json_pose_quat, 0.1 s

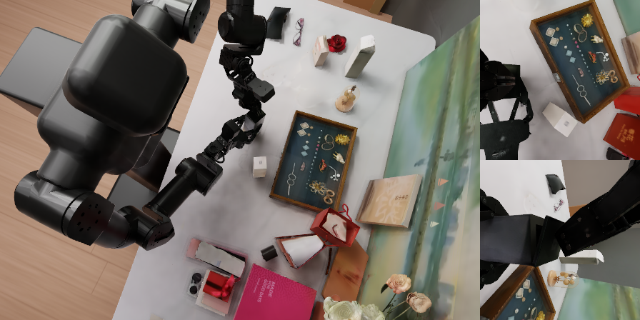R 218 258 108, 39 88 -28, 91 -42 -5, 45. L 220 258 207, 42 -17 -89, -42 -91 -2, 0. Camera 341 -170 1198, -10 24 -96, 92 39 0
{"right": {"position": [0.218, 0.258, 0.108], "rotation": [0.341, -0.681, -0.420, -0.494], "gripper": 0.045}, "left": {"position": [0.220, 0.258, 0.207], "rotation": [0.040, 0.949, -0.210, 0.233], "gripper": 0.000}}

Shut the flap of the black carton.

{"right": {"gripper": 0.000}, "left": {"position": [0.215, 0.260, 0.196], "rotation": [0.042, 0.950, -0.207, 0.231]}}
